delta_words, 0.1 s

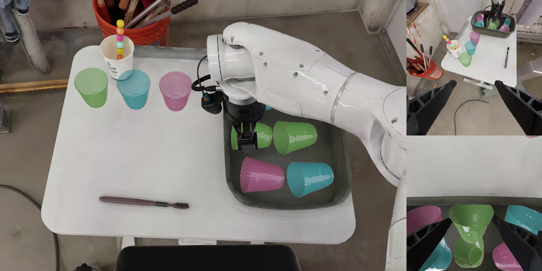R 120 821 482, 17 98 0, 1 0 100, 84. L -363 633 488, 54 83 15, 27 0 -96, 84. Camera 858, 2 87 50, 100 -3 0

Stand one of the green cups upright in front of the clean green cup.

R left 1 down 3 near 1 tipnear 1 close 41
